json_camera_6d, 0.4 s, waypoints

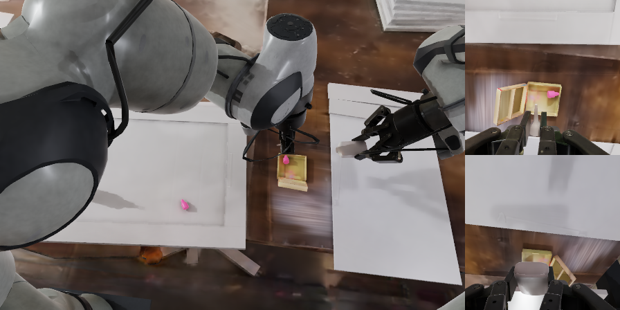R 300 -16 854, -56 38 74, 2 89 -45, 39. L 125 -26 842, 11 46 88, 2 -89 46, 15. Camera 865, 4 -47 -88
{"right": {"position": [0.300, -0.016, 0.854], "rotation": [0.828, 0.241, 0.506, 0.016, 0.893, -0.450], "gripper": 0.039}, "left": {"position": [0.125, -0.026, 0.842], "rotation": [-0.993, 0.034, 0.109, 0.020, -0.887, 0.461], "gripper": 0.015}}

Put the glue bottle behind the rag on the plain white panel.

{"right": {"position": [0.344, 0.009, 0.888], "rotation": [0.786, 0.266, 0.558, 0.030, 0.885, -0.465], "gripper": 0.000}, "left": {"position": [0.141, -0.018, 0.859], "rotation": [-0.975, -0.151, 0.163, 0.208, -0.875, 0.437], "gripper": 0.000}}
